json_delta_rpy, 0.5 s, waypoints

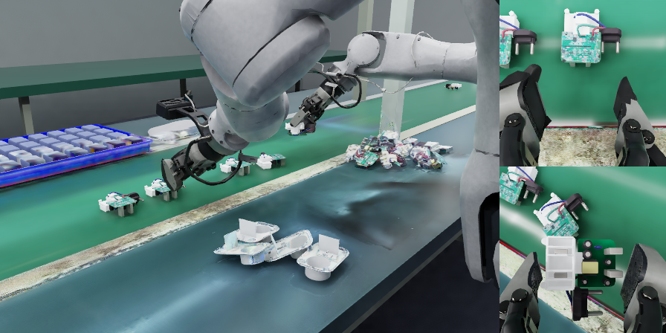R 554 -193 95, 49 48 -73, 42 -86 -28, 75. L 526 205 65, 77 0 -64, 0 -100 0, 61. Camera -154 734 355, 65 -69 -31, -73 -69 0

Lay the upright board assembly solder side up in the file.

{"right": {"position": {"x": 6.5, "y": 79.7, "z": 64.3}, "rotation": {"roll": 21.7, "pitch": 24.2, "yaw": -5.7}, "grip": 0.47}, "left": {"position": {"x": -8.2, "y": -54.8, "z": 64.9}, "rotation": {"roll": -21.1, "pitch": -17.0, "yaw": -11.7}, "grip": 0.51}}
